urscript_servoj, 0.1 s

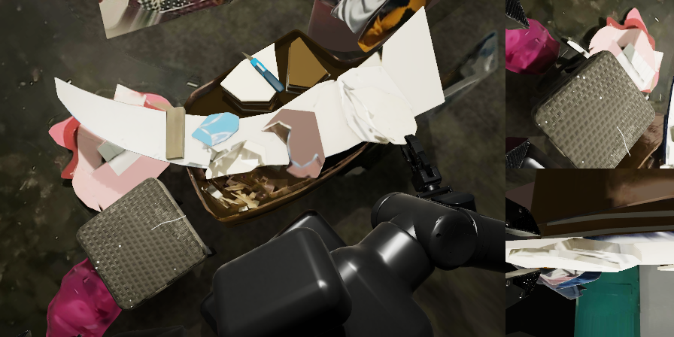R joints 58 -36 -1 -78 31 3 -59, 87 -585 56, 89 -42 -20, 20 -4 98, 14. L joints 41 52 44 -120 10 42 -68, 310 471 203, 36 -35 -87, -70 -71 -1, 82. Camera 151 -6 1142, 16 -14 -98, -65 -76 0
servoj([1.0126, -0.6282, -0.0112, -1.3644, 0.5493, 0.0477, -1.0353]) # right
rq_move(213) # right
servoj([0.7159, 0.9000, 0.7754, -2.0991, 0.1731, 0.7382, -1.1904]) # left
rq_move(0) # left

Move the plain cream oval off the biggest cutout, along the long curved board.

servoj([1.0007, -0.6195, -0.0089, -1.3425, 0.5557, 0.0285, -1.0674]) # right
rq_move(255) # right
